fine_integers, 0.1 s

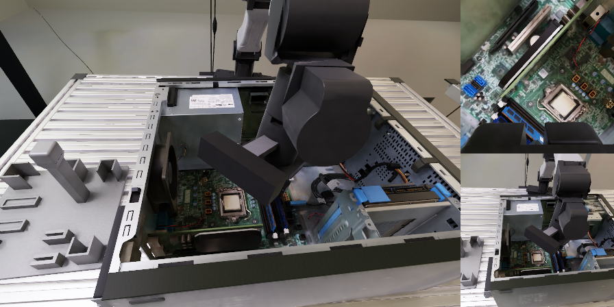R 464 116 79, 23 -13 -96, -49 -87 0, 0. Camera 688 82 382, -68 -11 -73, -20 98 5
46407,11588,7869,29489,-7667,3998,0

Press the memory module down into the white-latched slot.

46010,11921,7787,29189,-8369,3808,0
